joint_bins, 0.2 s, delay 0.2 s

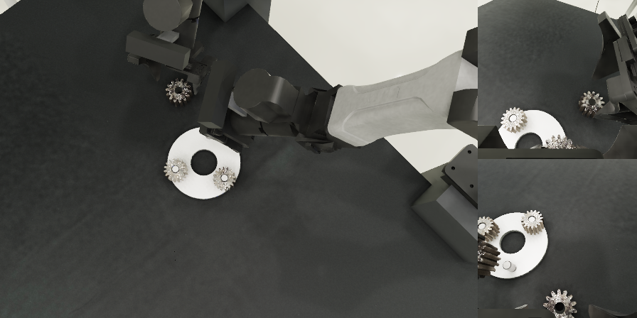R joints 28 91 12 32 0 0, 237 -205 66, 62 32 -72, 46 -89 0, 74. L joints -60 120 56 28 -3 -2, 248 -87 96, 45 -67 -59, -83 -56 0, 40. Camera 362 95 846, -13 -14 -98, -73 68 0

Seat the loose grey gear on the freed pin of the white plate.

127 129 128 128 127 127 255 128 128 128 128 128 128 93
